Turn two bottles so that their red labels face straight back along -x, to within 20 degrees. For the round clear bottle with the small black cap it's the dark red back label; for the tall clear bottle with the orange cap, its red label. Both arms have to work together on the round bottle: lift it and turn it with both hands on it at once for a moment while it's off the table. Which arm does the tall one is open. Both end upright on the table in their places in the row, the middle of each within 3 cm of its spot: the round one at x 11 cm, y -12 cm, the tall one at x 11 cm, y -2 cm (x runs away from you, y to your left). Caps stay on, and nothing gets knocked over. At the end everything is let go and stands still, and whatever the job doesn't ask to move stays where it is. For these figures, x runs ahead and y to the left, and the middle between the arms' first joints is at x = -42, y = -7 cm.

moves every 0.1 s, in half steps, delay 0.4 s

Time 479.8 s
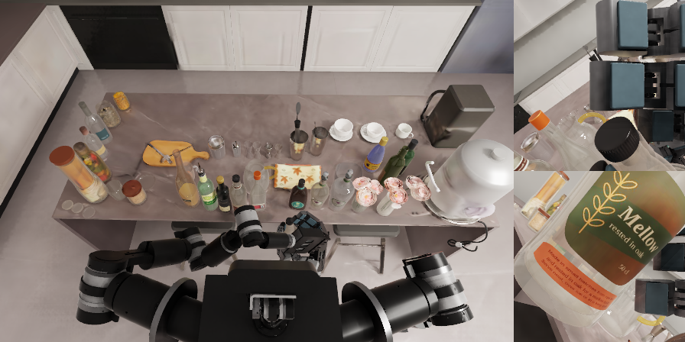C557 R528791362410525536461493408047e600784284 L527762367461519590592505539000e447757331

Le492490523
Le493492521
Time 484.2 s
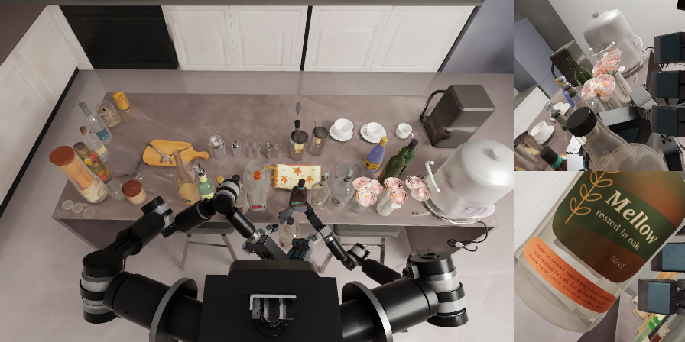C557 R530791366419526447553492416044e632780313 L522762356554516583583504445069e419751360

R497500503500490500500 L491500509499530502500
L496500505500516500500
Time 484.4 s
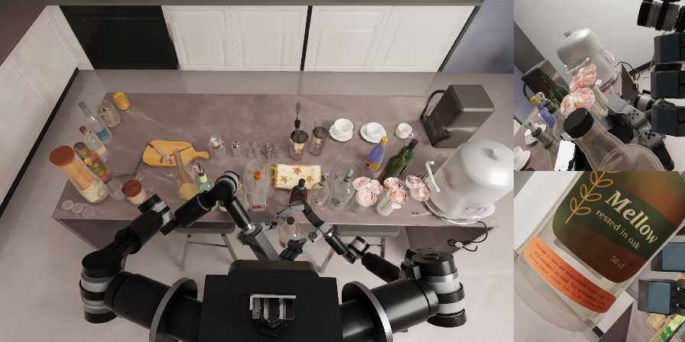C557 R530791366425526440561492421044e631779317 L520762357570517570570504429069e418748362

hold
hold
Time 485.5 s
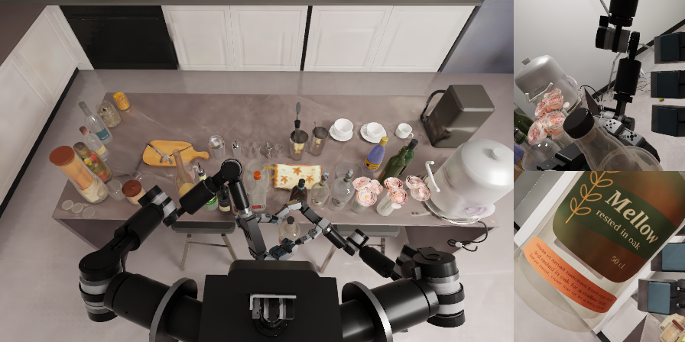C557 R529791367431526433568492427044e627779321 L519762361586517548548504412069e423740365

L514500509
L504500501e511502493
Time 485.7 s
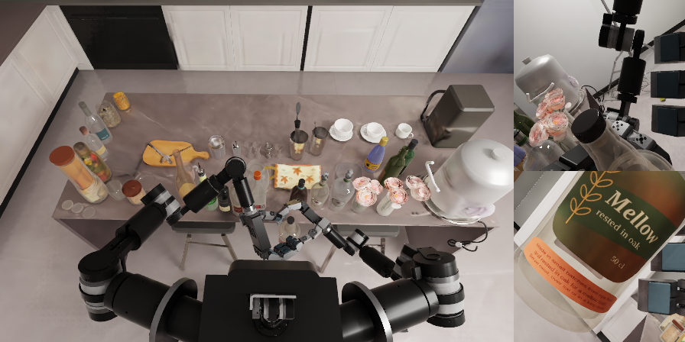C557 R529791367431526433568492427044e627779321 L523763363586517548548504412069e426738365

Le506506494
hold
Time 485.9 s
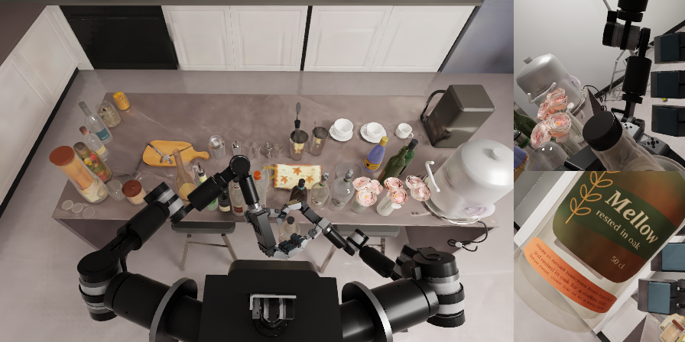C557 R529791367431526433568492427044e627779321 L527763365586517548548504412069e429735365

hold
hold
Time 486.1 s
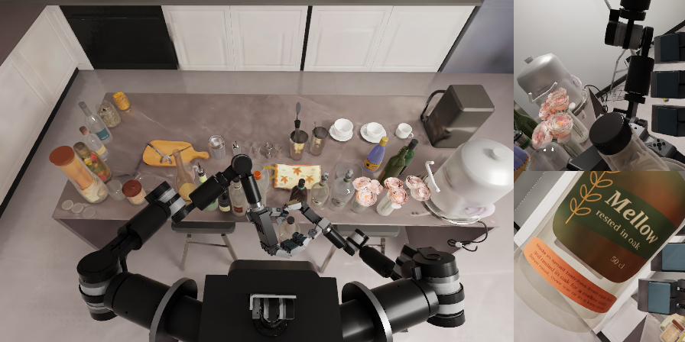C557 R529791367431526433568492427044e627779321 L528763366586517548548505413069e431734365

L500500500500500500460
L500500500500500500460
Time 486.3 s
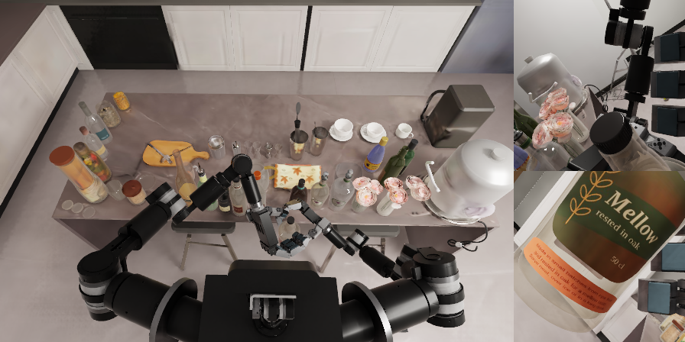C557 R529791367431526433568492427044e627779321 L528763366586517548548505413069e431735365

L499500502499500502478
L500500500500500500473
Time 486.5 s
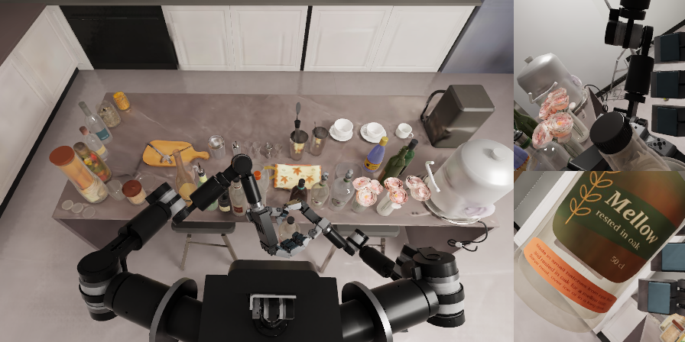C557 R529791367431526433568492427044e627779321 L528763366586517548548505413069e431735365

hold
hold
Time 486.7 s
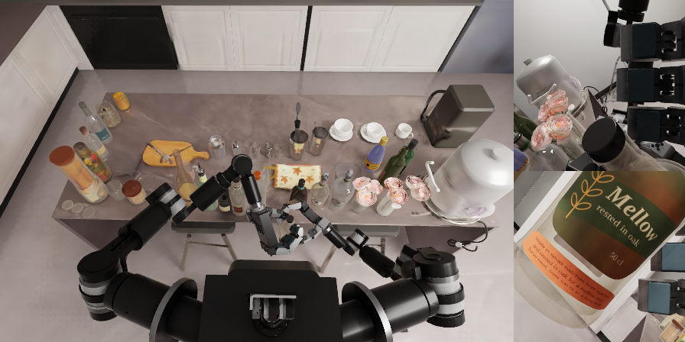C557 R529791367431526433568492427044e627779321 L529763366586517548548504412027e431735364

hold
hold
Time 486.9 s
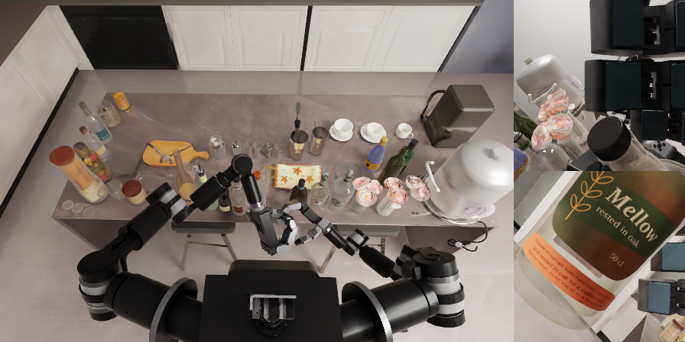C557 R529792367431527433568492427044e627779321 L529763366586517548548504412000e432735364

hold
hold
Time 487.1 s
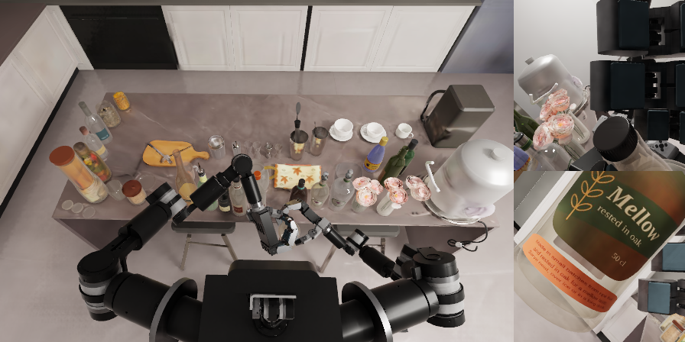C557 R529791367431526433568492427044e627779321 L529763366586516548548505413000e432735364

hold
R500500500500500500540
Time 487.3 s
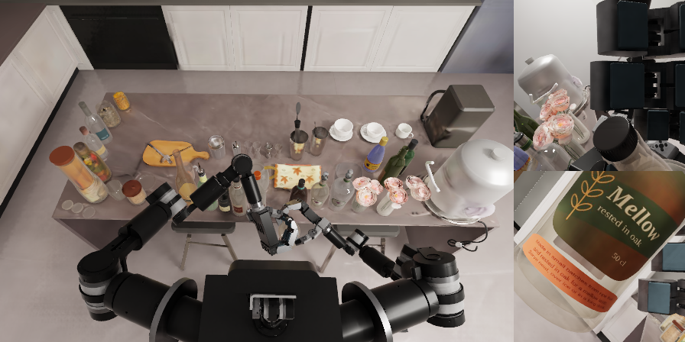C557 R529791367431526433568492427044e627779321 L529763366586516548548505412000e432735364

R501500498500500500540
R500500500503500499540
R500502500503500499532
R500500500500500500514
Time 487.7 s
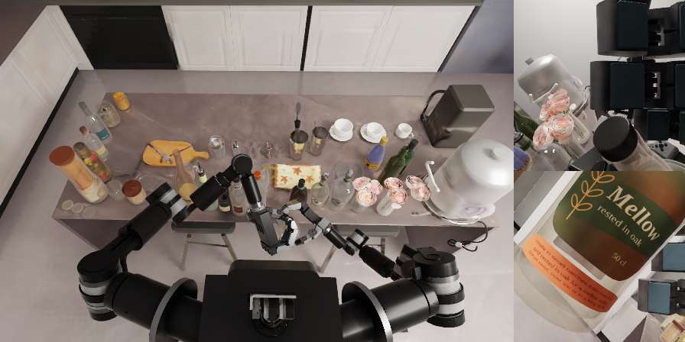C557 R529791367431526432568492427057e627779321 L528763366586517549548505413000e431735364

hold
hold
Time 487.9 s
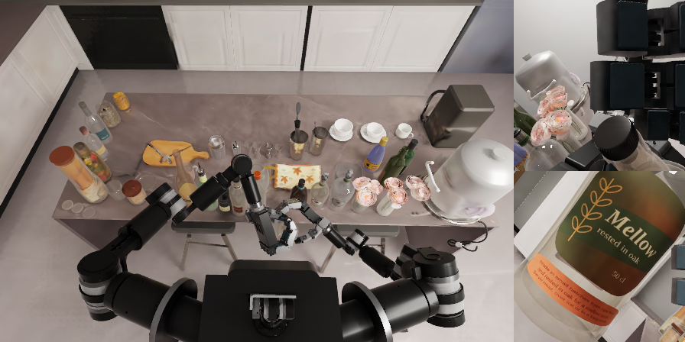C557 R529790366431525432569493428092e627779321 L528764366586518548548505413000e431735365

hold
hold
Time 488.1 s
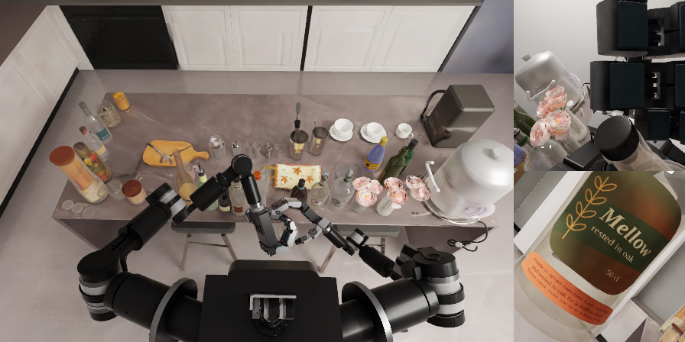C557 R529790367431526432569493428114e627779321 L528764366586518548548505412000e431735364

R511500499
R523500499
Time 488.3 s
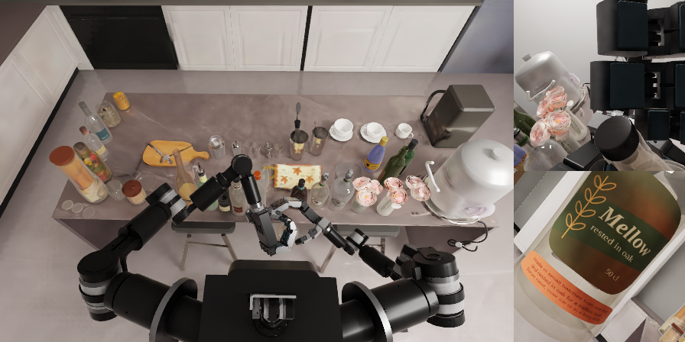C557 R529790367431526432569493428114e627779321 L528764366586518548548505412000e431735364

R537500523500504500500
R544502544501508498500
R566500543501522498500 L499504508499490502500
R589498532500532500500e556502445 L497510514497480501500
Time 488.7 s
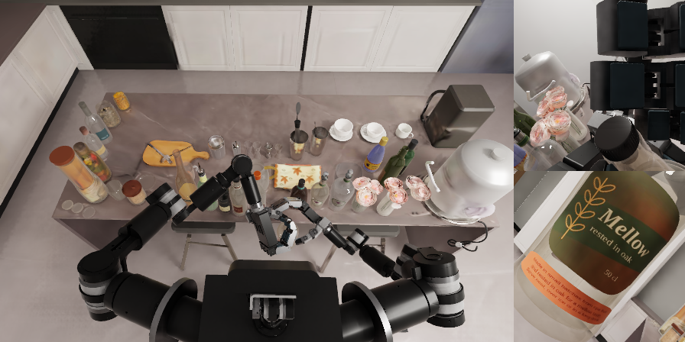C557 R530790367431526432569493428114e627779321 L528764366586518548548505412000e431735364

R598498497499536502500e571500414 L497516522497468501500e482544485
R595496468502538501500 L496520526499460502500e478550482
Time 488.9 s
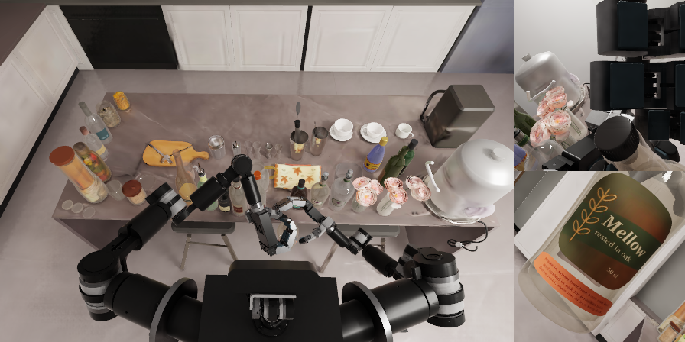C557 R535790369430526433568493427114e630778321 L528764366586518548548505412000e431735364

R594492451501536503500 L496524532499454502500
R595492449501536503500 L494528536497448501500
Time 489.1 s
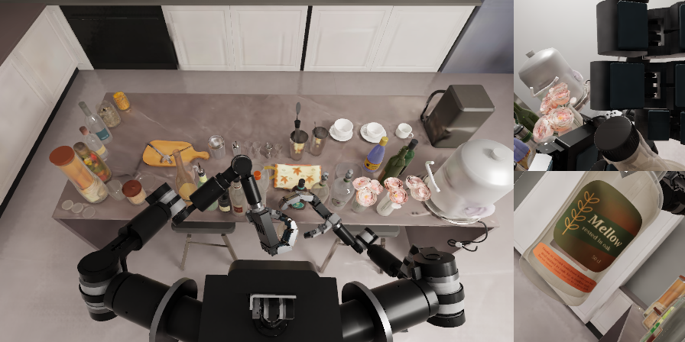C557 R542789374424526441560494420114e634778318 L528764367583519552552505415000e430737364

R586492451500532500500 L494530544498446499500
R579492453500530500500 L494532551498446499500
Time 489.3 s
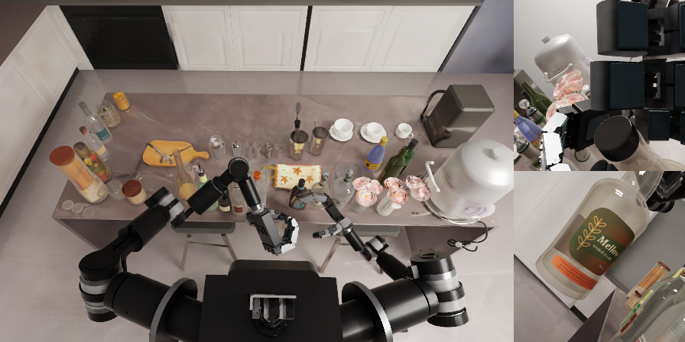C557 R552789373416526452548494413114e641778309 L527766370575520563563505423000e428741363

R563494462499524502500 L492536563499446502500
R548496470499518502500 L489538572499446502500
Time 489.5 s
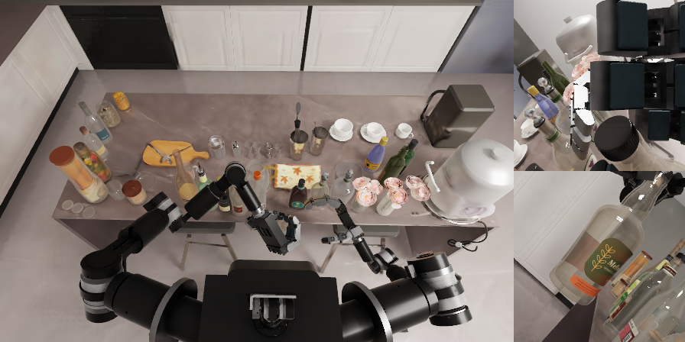C557 R562789368410526464536495407114e648776299 L527769373562521575576505435000e426746361

R524498485502510501500 L489538578500450500500
R506500494 L487538582503456499500e510522476
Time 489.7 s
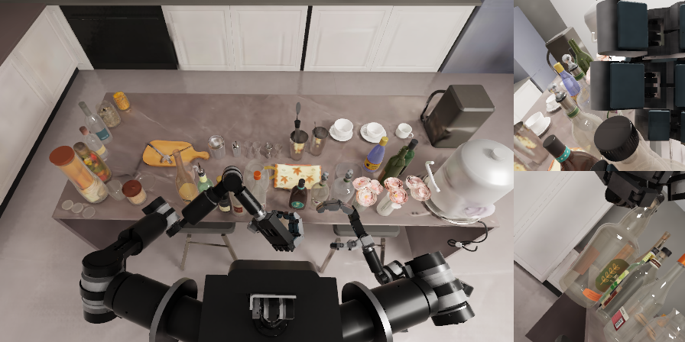C557 R570788363407526475525496403114e653774290 L526772378546522586588504452000e423750358

L490532587502466501500e516510484
L494526589500474500500
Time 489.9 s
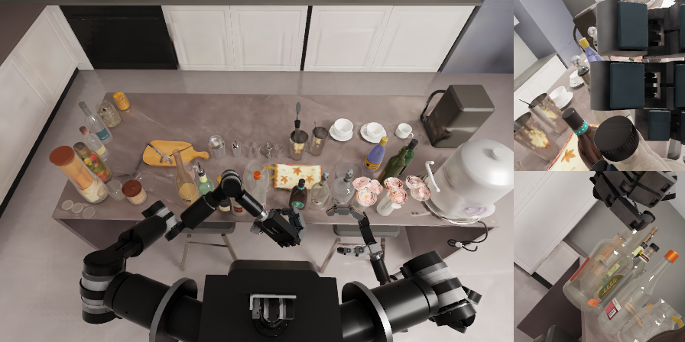C557 R577787359405526483517496401114e656772284 L525776384527523593596505471000e422754356

L498516588500486500500
L502508589
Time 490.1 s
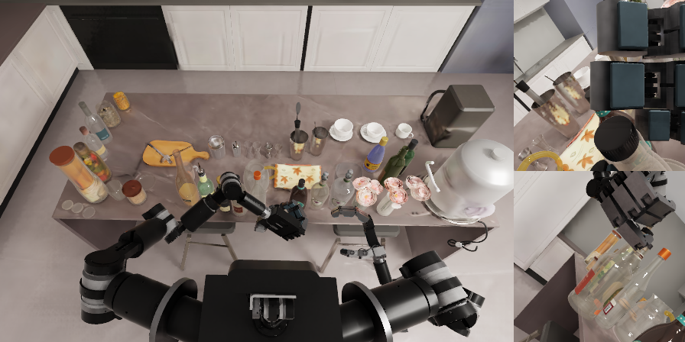C557 R579787358404526486514496401114e656771282 L524780393510523597599505488000e422755355

L503512568
L500520551
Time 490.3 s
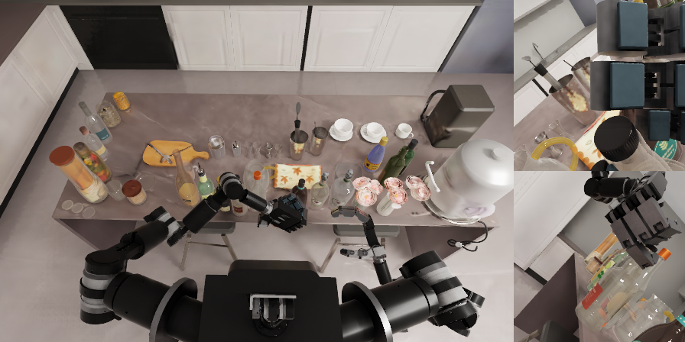C557 R579787358404526486514496401114e656771282 L523784402499523597600505500000e424756353

L500524525
L500526506
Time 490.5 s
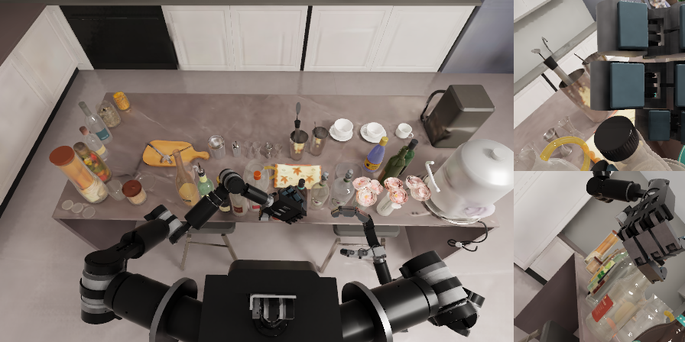C557 R579787358404526486514496401114e656771282 L523785412496522597600505503000e426754355

L501516498
L500504500
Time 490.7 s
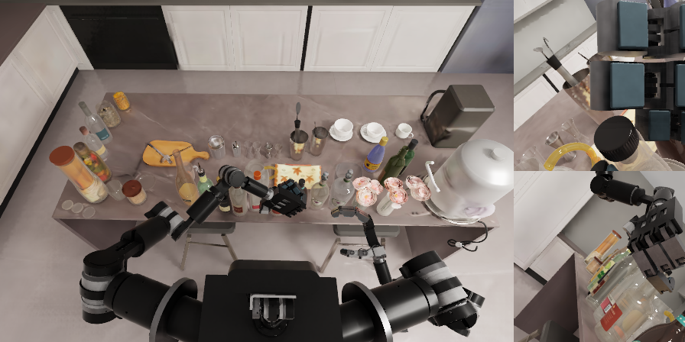C557 R579787358404526486514496401114e656771282 L523787418496522597600505503000e427751357

hold
hold
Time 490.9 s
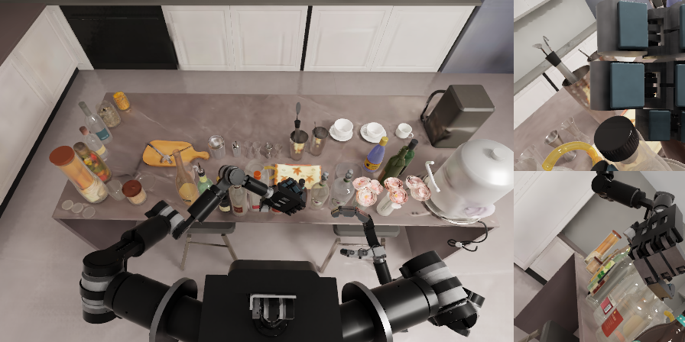C557 R579787358404526486514496401114e656771282 L523789421495522597600505504000e428750357

hold
L498502499498500499540
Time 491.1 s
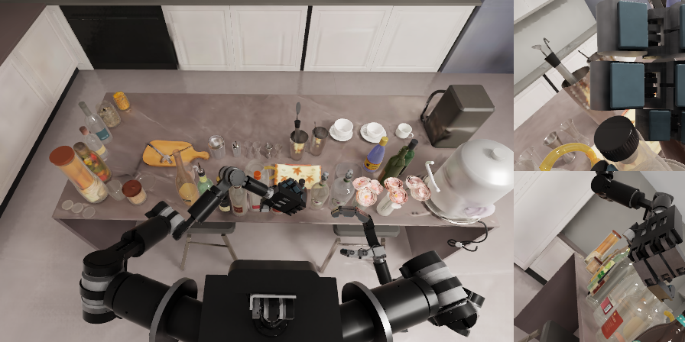C557 R579787358404526486514496401114e656771282 L524789421496521598600504503000e428750357

L500502500500500500540
L500500500500500500534
L500500500500500500517
